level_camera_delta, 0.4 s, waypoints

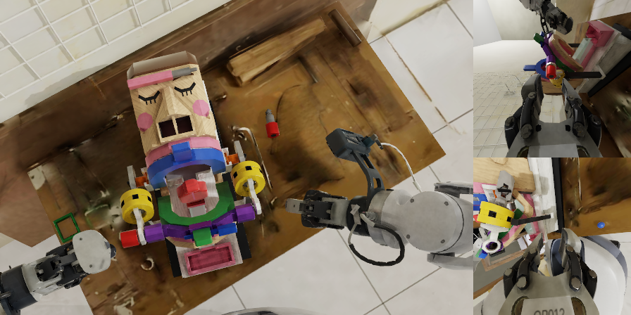R 94 972 179, -71 66 23, 69 72 5, 31. L -182 891 103, 91 3 41, -2 100 -4, 36. Camera 1114, 0 97 26, 100 0 0

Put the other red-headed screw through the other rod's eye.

R495566623514497447501 L500500500500500500501
